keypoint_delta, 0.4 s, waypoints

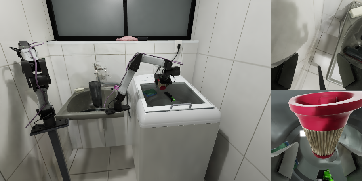R 226 395 1077, -9 68 73, 99 1 11, 87. L -720 242 930, -36 57 74, 90 0 44, 87. Camera 535, 0 38 93, 100 0 0

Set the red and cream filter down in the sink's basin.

R501505511516509503516491500 L500500500
